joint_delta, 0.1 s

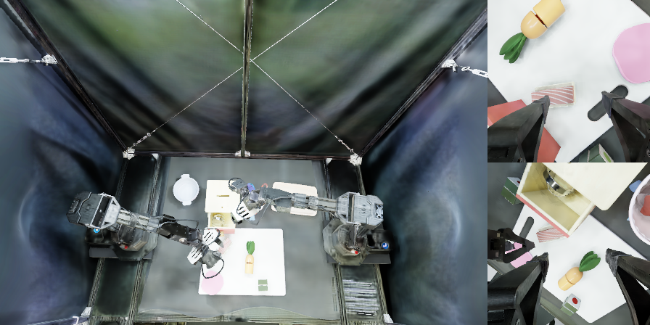R joints -12 10 1 11 59 39, 58 4 182, -9 35 -93, 57 -75 -34, 57. L joints -7 -5 44 -22 19 55, -68 98 88, -20 -50 -84, -74 64 -20, 58. Camera -212 11 1236, 44 -1 -90, 2 -100 2

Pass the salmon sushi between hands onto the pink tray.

R503502484512539547499 L504515457548551559499
